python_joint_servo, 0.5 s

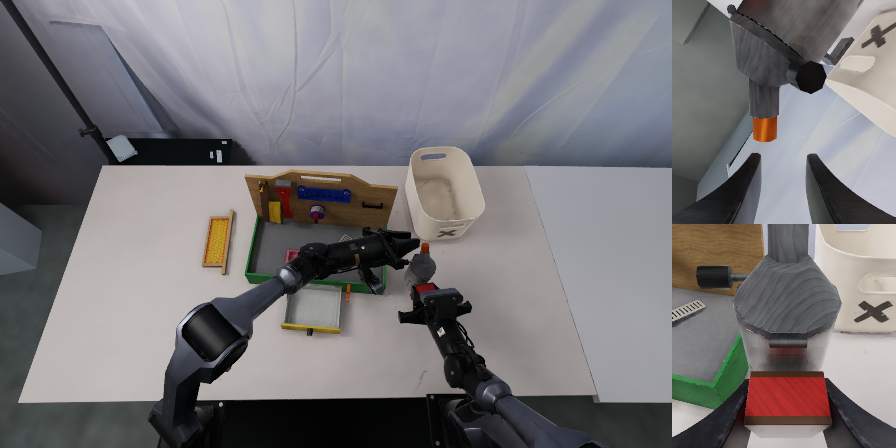R joints 23 67 -7 27 -26 -16, 272 -233 142, 87 13 -48, 13 -99 -2, 40. L joints -43 120 -85 63 -35 92, 354 -188 243, 28 -94 -17, 76 33 -56, 29. Camera -7 -1 988, 48 -3 -88, -2 -100 2
right.servo_j([0.406, 1.175, -0.128, 0.465, -0.458, -0.278])
right.gripper.move(0.040)
left.servo_j([-0.748, 2.101, -1.479, 1.095, -0.606, 1.609])
left.gripper.move(0.029)

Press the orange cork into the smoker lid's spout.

right.servo_j([0.406, 1.180, -0.127, 0.471, -0.444, -0.283])
right.gripper.move(0.000)
left.servo_j([-0.738, 2.086, -1.497, 1.066, -0.632, 1.619])
left.gripper.move(0.030)
